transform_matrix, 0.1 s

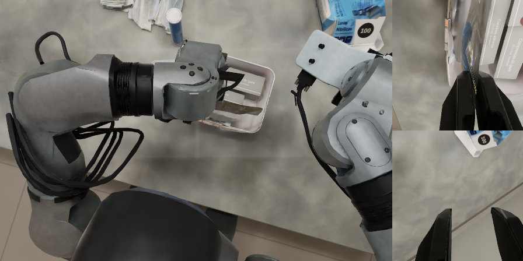R 343 -195 289, 47 -29 -84, 84 -17 52, 30. L 253 13 197, 0 -10 -100, 100 9 -1, 3. Camera 157 4 695, 7 2 -100, 31 -95 0
right matrix: 0.291 0.835 0.466 0.343 0.943 -0.168 -0.287 -0.195 -0.161 0.523 -0.837 0.289; gripper: 0.030
left matrix: -0.091 0.996 0.002 0.253 0.991 0.090 -0.100 0.013 -0.099 -0.007 -0.995 0.197; gripper: 0.003

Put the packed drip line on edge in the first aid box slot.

right matrix: 0.292 0.836 0.465 0.343 0.943 -0.170 -0.287 -0.195 -0.161 0.522 -0.838 0.289
left matrix: -0.066 0.994 0.082 0.264 0.996 0.071 -0.061 0.013 -0.067 0.078 -0.995 0.203; gripper: 0.000
